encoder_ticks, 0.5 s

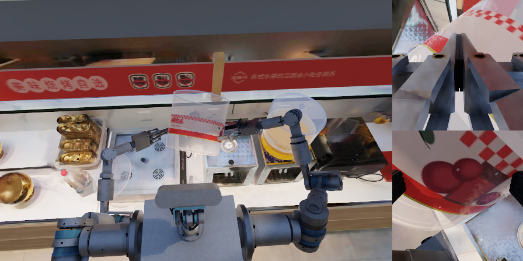R joints 152 -54 -114 -81 94 91 -17, 516 -168 587, 23 77 -59, 81 -49 -33, 93. L joints -102 -97 94 -102 -56 64 -49, 610 98 511, 52 -83 -21, 31 -4 95, 0. Camera -159 -5 1613, 56 -3 -82, -6 -100 0
3777,1438,749,1131,3114,3083,1857,93,882,949,3123,888,1414,2781,1490,0

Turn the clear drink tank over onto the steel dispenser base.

3757,1463,779,1095,3083,3097,1752,93,872,951,3192,887,1460,2744,1447,0
